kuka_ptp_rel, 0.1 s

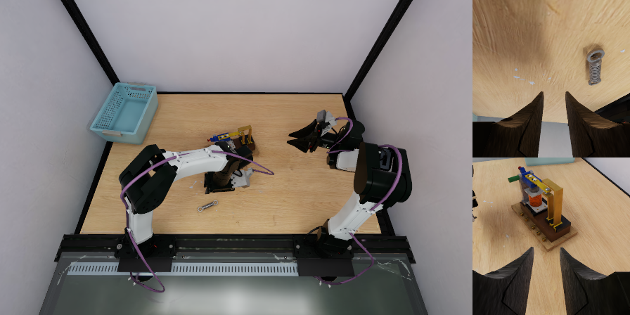R joints -12 104 40 64 -85 2, 362 -210 168, 30 95 1, 95 -30 -3, 30. L joints -52 112 76 -62 -7 27, 205 101 52, 2 20 -98, -98 -18 -5, 24. Camera -119 -3 849, 50 0 -86, 0 -100 0

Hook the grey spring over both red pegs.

R: GRIP(30.2)
L: PTP_REL {A1 -0.25, A2 -0.37, A3 0.17, A4 -0.19, A5 1.03, A6 -1.71}
L: GRIP(25.5)
